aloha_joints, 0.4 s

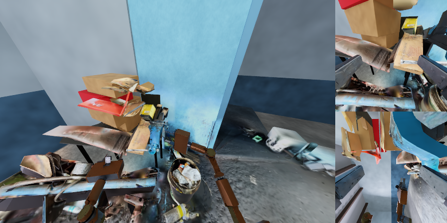R joints 118 -106 -80 -91 68 55 24, 588 -18 275, 50 87 0, 0 0 -100, 84. L joints 95 100 -61 -110 76 47 -71, 523 331 180, 98 9 -15, 9 -100 0, 84. Base. Camera 109 -2 739, 87 -4 -49, -4 -100 0
[1.655, 1.738, -1.069, -1.917, 1.318, 0.824, -1.242, 1.00, 2.060, -1.846, -1.400, -1.589, 1.194, 0.960, 0.416, 1.00, 0.000, 0.000, 0.000]

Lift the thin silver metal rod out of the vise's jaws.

[1.655, 1.738, -1.070, -1.916, 1.318, 0.824, -1.241, 1.00, 2.060, -1.846, -1.400, -1.589, 1.194, 0.960, 0.416, 1.00, 0.013, -0.015, 0.008]
